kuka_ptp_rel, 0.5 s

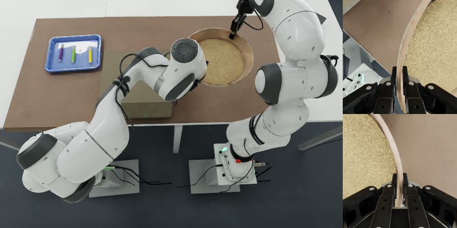R joints -5 -5 4 -99 14 75 -51, 441 -337 335, -34 23 -91, 72 -56 -41, 12. L joints 14 -44 -69 -107 -36 113 -101, 208 -166 338, 32 -26 -91, 74 -53 41, 11. Camera -266 -30 1092, 39 -2 -92, -3 -100 1

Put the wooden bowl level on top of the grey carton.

R: PTP_REL {A1 2.26, A2 -0.28, A3 3.19, A4 -0.47, A5 2.66, A6 2.48, A7 7.56}
R: GRIP(0.2)
L: PTP_REL {A1 -9.96, A2 -2.94, A3 11.13, A4 -10.36, A5 0.05, A6 0.23, A7 7.15}
L: GRIP(0.0)
